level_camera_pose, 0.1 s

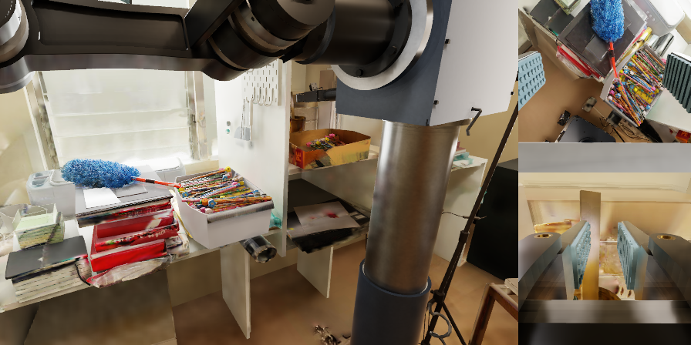R 174 114 1307, -38 13 92, 92 -1 39, 22. L -254 -100 553, -30 84 46, 37 -34 86, 84. Camera 517, 0 33 95, 100 0 0
R543528577462513592592499539022 L437475388470584546537466586084

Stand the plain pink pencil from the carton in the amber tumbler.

R545526574462513592592498538024
